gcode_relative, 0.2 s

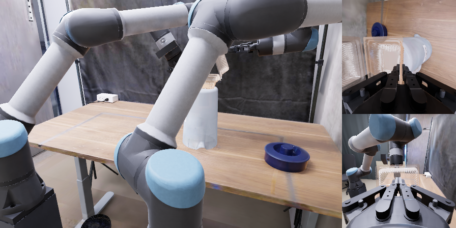R 596 -267 417, -9 99 -14, 100 9 0, 1. L 575 -107 301, 10 -55 -83, -15 82 -56, 7. Camera -367 -376 486, 88 33 -34, 35 -94 0

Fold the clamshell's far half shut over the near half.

T1 G91 G1 X-0.6 Y2.5 Z-0.6 A-0.4 B0.0 C0.0 S0.1
T2 G91 G1 X0.0 Y0.0 Z0.0 A0.0 B0.0 C0.0 S22.4
